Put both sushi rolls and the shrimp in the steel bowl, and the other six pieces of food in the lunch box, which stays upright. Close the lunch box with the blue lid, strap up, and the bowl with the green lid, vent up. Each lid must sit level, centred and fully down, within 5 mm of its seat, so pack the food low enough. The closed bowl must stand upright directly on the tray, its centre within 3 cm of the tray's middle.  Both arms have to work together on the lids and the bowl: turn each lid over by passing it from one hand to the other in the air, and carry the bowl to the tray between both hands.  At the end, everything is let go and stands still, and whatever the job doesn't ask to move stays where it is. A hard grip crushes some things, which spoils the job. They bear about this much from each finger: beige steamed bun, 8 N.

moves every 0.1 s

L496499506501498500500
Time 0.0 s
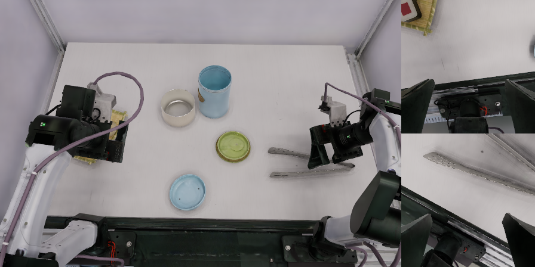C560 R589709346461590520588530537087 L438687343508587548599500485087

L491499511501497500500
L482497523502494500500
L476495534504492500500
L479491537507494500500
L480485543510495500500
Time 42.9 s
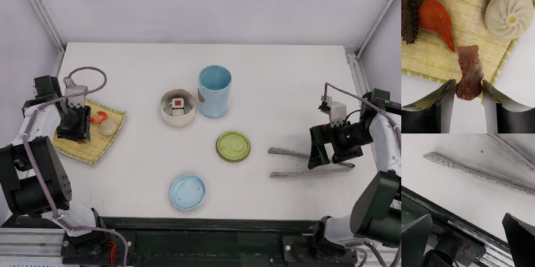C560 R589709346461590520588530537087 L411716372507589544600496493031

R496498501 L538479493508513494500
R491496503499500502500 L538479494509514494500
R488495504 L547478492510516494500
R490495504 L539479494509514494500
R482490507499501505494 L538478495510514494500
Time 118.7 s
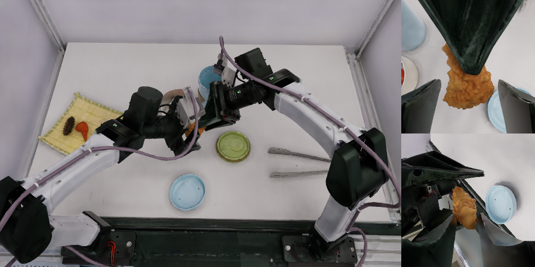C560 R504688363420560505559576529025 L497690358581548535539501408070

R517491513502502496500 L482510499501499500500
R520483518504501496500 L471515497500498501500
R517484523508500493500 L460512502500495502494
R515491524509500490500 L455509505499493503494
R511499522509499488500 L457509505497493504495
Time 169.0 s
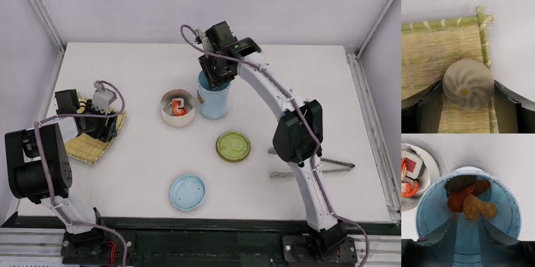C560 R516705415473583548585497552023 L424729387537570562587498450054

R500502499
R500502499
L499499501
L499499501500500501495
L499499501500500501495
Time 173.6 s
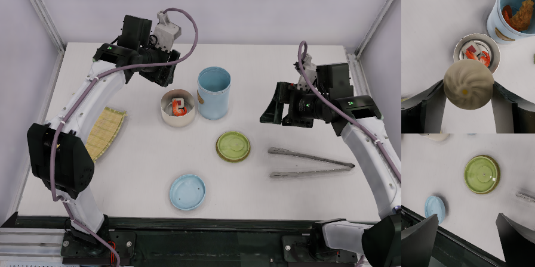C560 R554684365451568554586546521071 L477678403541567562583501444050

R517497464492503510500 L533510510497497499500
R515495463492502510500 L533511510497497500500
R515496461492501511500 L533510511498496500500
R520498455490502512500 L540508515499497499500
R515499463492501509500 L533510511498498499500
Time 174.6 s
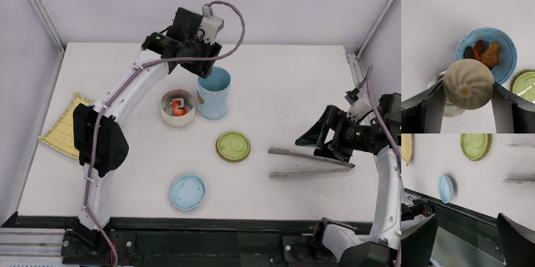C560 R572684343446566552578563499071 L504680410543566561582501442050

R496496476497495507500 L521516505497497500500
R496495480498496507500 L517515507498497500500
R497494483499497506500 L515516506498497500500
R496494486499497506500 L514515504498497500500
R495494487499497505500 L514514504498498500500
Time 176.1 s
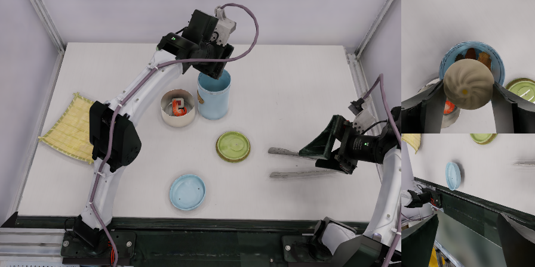C560 R571683336440563548572569500071 L511684412542567561582500443050

R500498501 L506514503
L504511502
L502506501
hold
hold
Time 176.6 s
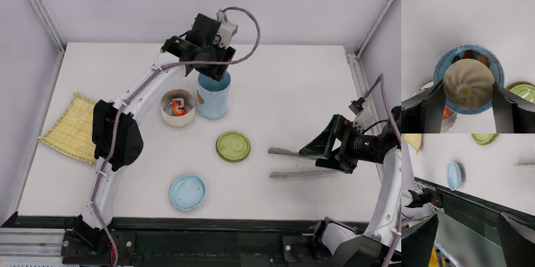C560 R571682336439563548572569500071 L513687413542567561583499444050

hold
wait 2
L499505499498500502500
L499510499497500503500
L499520499493500506500
L499526498490500508500
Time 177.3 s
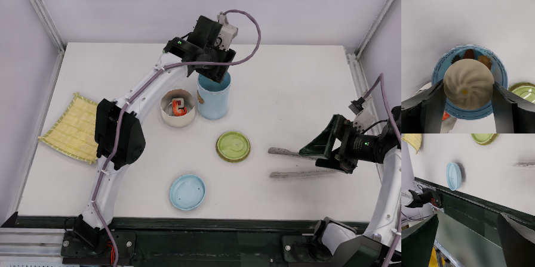C560 R571682336439563548572569500071 L513691414540570559583499444050

L499523497490500508500
L497521493490500508500
L495512491492500506500
L495503491495501504500
L495497493497501502500
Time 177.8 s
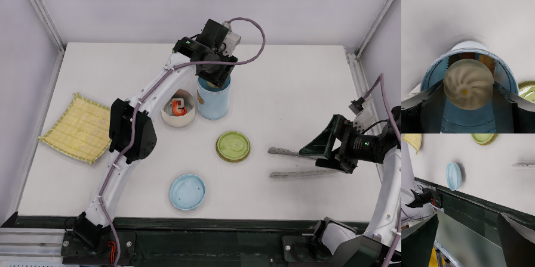C560 R571682336439563548572569500071 L513700414535578552583500444050

L496493494
L497493495499500501511
L497492495499500501511
L497492496499500501508
L498492496
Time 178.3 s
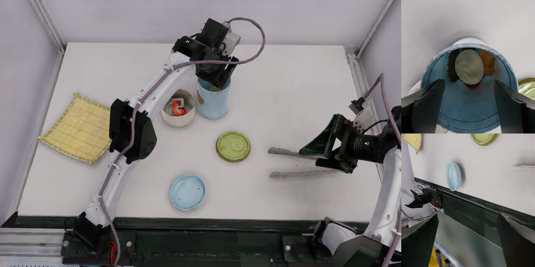C560 R571682336440563549572569500071 L513699413535578552583500444060

L499495498
L498502498
L499499498501501499500
L500494499503501498500
L499480498507501495500
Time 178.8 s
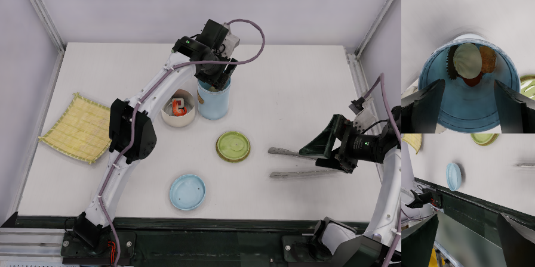C560 R571682336440563549572569500071 L512701412534580550583500444060

L500455499512501491500
L495447489513502491500
L492443482513504491500
L489455473511505493495
L488467468508507495495
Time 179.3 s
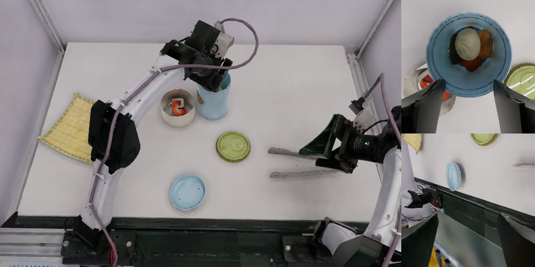C560 R571682336440563549572569500071 L507692405536576554583500444057

L490479467506509497495
L490490465504510498495
L489495464504510498495
L487496461503510498495
L494489474505508497495
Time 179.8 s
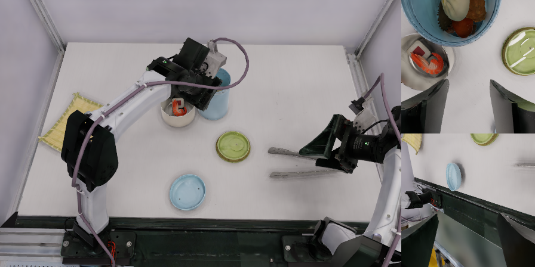C560 R571682336440563549572569500071 L500695389537579548578501438049

L495487476505509497495
L494490473505509497495
L487499463502510499495
L490497471502508498495
L492494472503508498495
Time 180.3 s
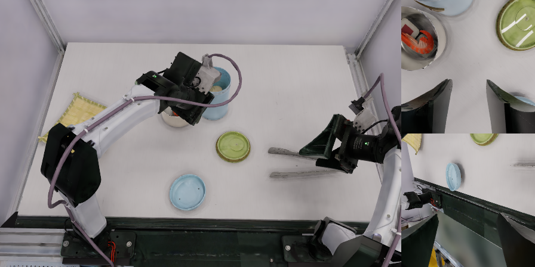C560 R571682336440563549572569500071 L496695379539580545574501433040

L491497470502509498500
L486504460501510500500
L490501469501508499500
L490500470501508498500
L489502468501508499500
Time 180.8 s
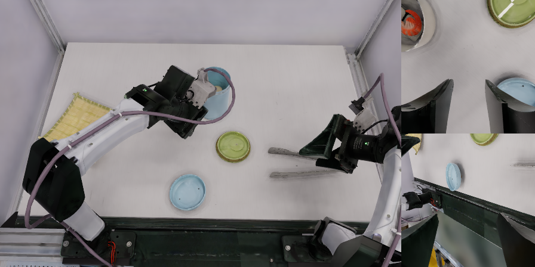C560 R571682336440563549572569500071 L491697367540582542570502429038

L483509459499510501500
L489505468500509500500
L488504467499508500500
L486507465498508500500
L482513457497509502500
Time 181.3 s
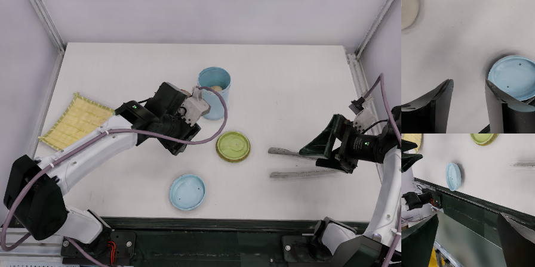C560 R571682336440563549572569500071 L486699357541583538566502424038

L485510464497508501500
L487507468498508501500
L489508473498507501500
L488511472497507502500
L488511473497506501500
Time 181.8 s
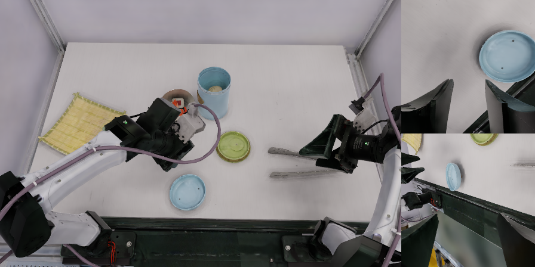C560 R571682336440563549572569500071 L482701346541585533560502420038

L490509477498505501500
L491508480498505500500
L493507483498505500500
L493507485498504501500
L493508484498504501500
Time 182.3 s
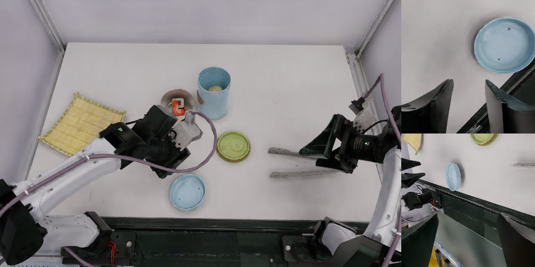C560 R571682336440563549572569500071 L480702342542585531558501419038

L493508483498504501500
L492508484498504501500
L493507488498503500500
L495506491
L496507492
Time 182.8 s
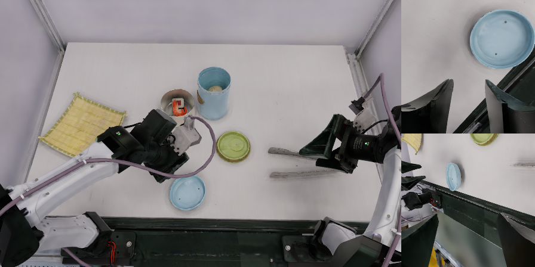C560 R571682336440563549572569500071 L479703339541586530557501418038

L496506493
L496506493
L497506493
L497505494
L499502497
hold
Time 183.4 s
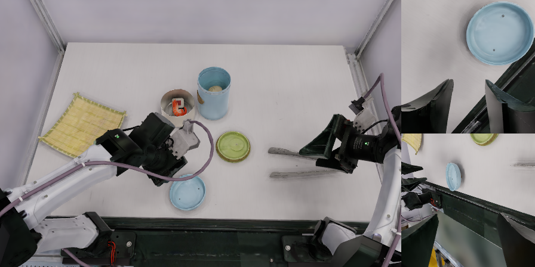C560 R571682336440563549572569500071 L478704337542586528555500417038

hold
hold
hold
L506504494499502498500
L512509488498503496500
L521515479496505493500
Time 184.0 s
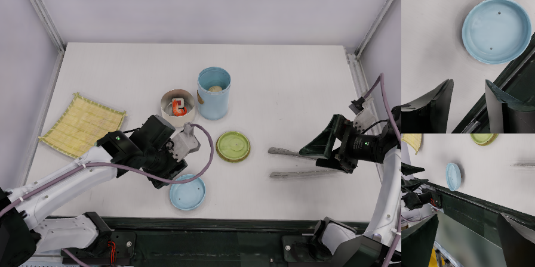C560 R571682336440563549572569500071 L478707335543587525553498415038

L530516474495507490500
L536516472494507488500
L530508482496503489500
L531509484496502488500
L532511485496502488500
